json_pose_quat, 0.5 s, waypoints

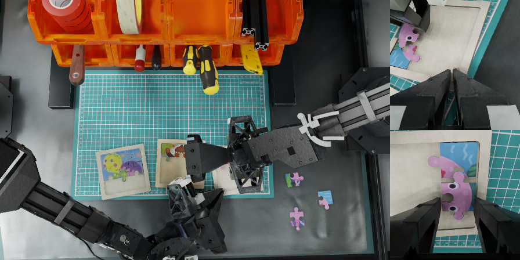R -101 -132 24, 7 0 -100, 99 9 7, 28. L -181 -83 19, 50 -69 -52, -86 -42 -28, 0. Camera -186 -10 790, 19 -3 -98, -2 -100 3
{"right": {"position": [-0.101, -0.132, 0.024], "rotation": [0.027, 0.675, 0.737, 0.023], "gripper": 0.028}, "left": {"position": [-0.181, -0.083, 0.019], "rotation": [0.148, 0.702, -0.517, 0.468], "gripper": 0.000}}

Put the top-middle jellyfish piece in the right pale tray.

{"right": {"position": [-0.100, -0.131, 0.019], "rotation": [0.030, 0.675, 0.737, 0.023], "gripper": 0.024}, "left": {"position": [-0.181, -0.081, 0.014], "rotation": [0.144, 0.704, -0.520, 0.461]}}
